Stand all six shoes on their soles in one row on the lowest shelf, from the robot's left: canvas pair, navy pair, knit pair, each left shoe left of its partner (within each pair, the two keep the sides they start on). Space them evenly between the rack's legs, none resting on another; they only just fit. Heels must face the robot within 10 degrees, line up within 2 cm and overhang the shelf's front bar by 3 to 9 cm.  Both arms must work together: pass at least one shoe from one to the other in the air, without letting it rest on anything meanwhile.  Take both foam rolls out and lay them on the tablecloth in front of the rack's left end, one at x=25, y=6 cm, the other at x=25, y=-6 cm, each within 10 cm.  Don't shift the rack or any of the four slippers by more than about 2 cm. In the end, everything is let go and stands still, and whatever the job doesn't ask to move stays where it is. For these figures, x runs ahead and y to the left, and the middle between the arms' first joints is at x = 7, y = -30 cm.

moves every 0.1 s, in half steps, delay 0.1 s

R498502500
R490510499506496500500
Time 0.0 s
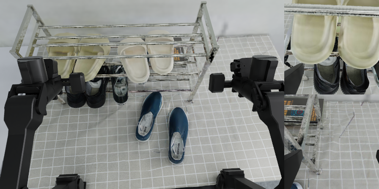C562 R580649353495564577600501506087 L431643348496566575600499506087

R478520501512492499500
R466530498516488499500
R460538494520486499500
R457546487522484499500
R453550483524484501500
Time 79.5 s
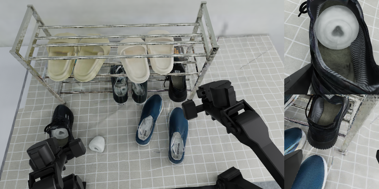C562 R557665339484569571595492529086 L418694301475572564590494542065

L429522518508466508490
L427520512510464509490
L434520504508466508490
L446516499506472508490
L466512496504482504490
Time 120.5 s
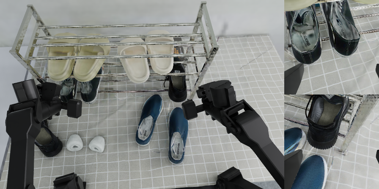C562 R557665339484569571595492529086 L428668338517576563598496479087

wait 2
L488506499494494500500
L460524496478480495500
L423544485458460491500
L396560470441442486500
L383566449431432486500
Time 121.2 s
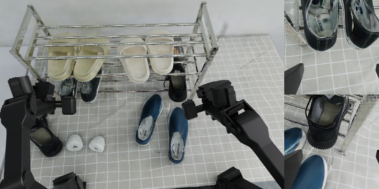C562 R557665339484569571595492529086 L416675335508589544599488505087

L382564431427430484500
L391554417429434484500
L411542416435444486500
L434528430449456489500
L463516454468474492500
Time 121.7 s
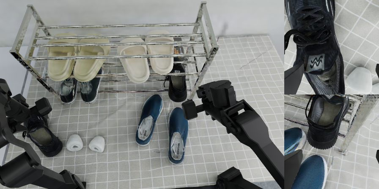C562 R557665339484569571595492529086 L391687317510599491580498559087

L485506481488490497500
L498500496
hold
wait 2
L500520498500498500500
L504566492500492500500
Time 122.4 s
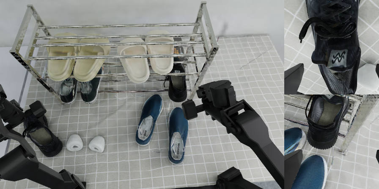C562 R557665339484569571595492529086 L390689314512598487577499563087

L511600485502488500500
L511586485502490502500
L507540490
L500508498
hold
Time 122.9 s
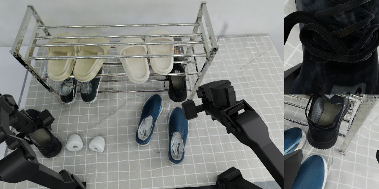C562 R557665339484569570595492529086 L392704312511599489574499568087

hold
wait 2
L500502500500500500460
L500500500500500500460
L502500500500500498460
L502502498500500498460
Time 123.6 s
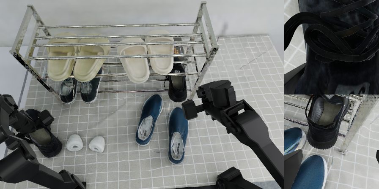C562 R557665339484569570595492529086 L391704311511599488573500568077

L500484500500500500460
L500468500
L508448494502486500490
L513438487504474500490
L513434485504466500490
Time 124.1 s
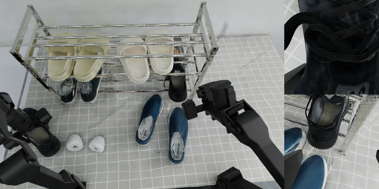C562 R557665339484569570595492529086 L393695310512599490567499574077

L515434483504466500490
L515434483504466500490
L515432485504466502490
L509458490502480502490
L504486498502494500490
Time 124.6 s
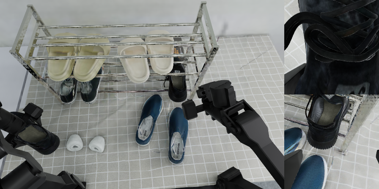C562 R557665339484569570595492529086 L396680306513599495545499590077

hold
hold
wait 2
L504500502
L511500509
L525498520500498502490
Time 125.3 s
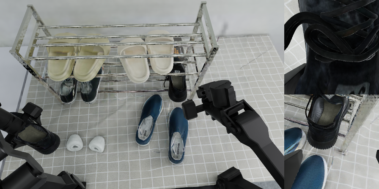C562 R557665339484569570595492529086 L397680307513599496546498589077

L540498526500496504490
L554498533502496504490
L566500534502496504490
L578498535502496504490
L586498533502494502490
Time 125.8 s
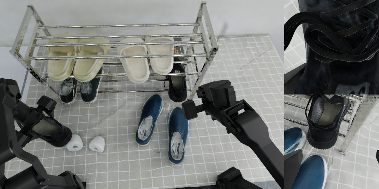C562 R557665339484569570595492529086 L411680315510599497543499590077

L595498528502494502490
L601498520504494502490
L604498510504492502490
L604498502504492500490
L603498494504494498490
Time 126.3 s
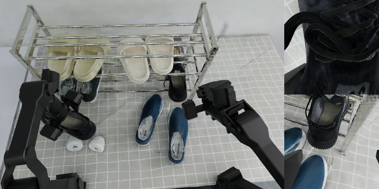C562 R557665339484569570595492529086 L436680319507600500538498592077

L599498486504494496490
L591498479504494496490
L582500475502494496490
L572498472502494496490
L560500472
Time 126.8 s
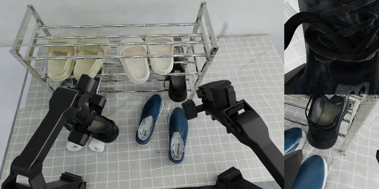C562 R557665339484569570595492529086 L458679314509600503534494594077

L548500475502496498490
L533500482
L519500489
L506498496
hold
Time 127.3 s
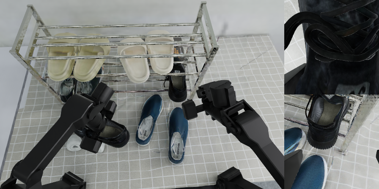C562 R557665339484569570595492529086 L466679310510599504532493594077

hold
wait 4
R480502499500490500500
R424508495502466504500
R355514481506436508500
R303516452509410511500
